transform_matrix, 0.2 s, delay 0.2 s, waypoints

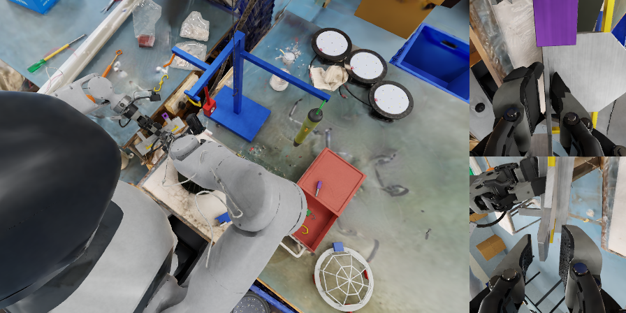R 301 169 205, 8 71 -70, -18 -68 -71, 25. L 321 255 127, 4 -79 -61, -15 -61 78, 5. Camera 190 -218 992, 25 18 -95, 58 -81 0
right matrix: 0.980 -0.184 0.081 0.301 -0.186 -0.676 0.713 0.169 -0.076 -0.713 -0.697 0.205; gripper: 0.025
left matrix: 0.988 -0.147 0.044 0.321 -0.055 -0.607 -0.793 0.255 0.143 0.781 -0.608 0.127; gripper: 0.005

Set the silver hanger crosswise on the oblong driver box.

right matrix: 0.973 -0.201 0.116 0.307 -0.229 -0.753 0.617 0.183 -0.037 -0.627 -0.778 0.193; gripper: 0.022
left matrix: 0.988 -0.147 0.044 0.321 -0.055 -0.606 -0.793 0.255 0.143 0.781 -0.607 0.128; gripper: 0.000
